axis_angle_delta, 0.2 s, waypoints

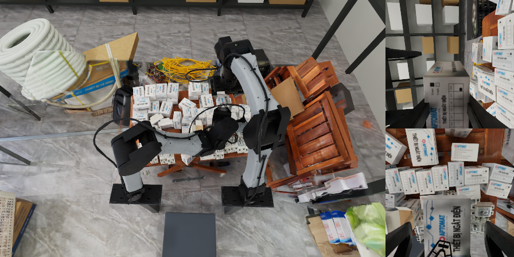R 356 -125 222, 12 -1 -99, 9 -100 2, 73. L 314 -122 188, 96 -18 -22, -22 0 -98, 31. Camera -154 -7 869, 48 1 -88, 2 -100 0

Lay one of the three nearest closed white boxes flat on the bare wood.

right position: -0.1 0.0 -1.8; rotation: 0.57 -0.70 0.42 0.9; gripper: 7.0
left position: 0.0 0.0 0.0; gripper: 2.5
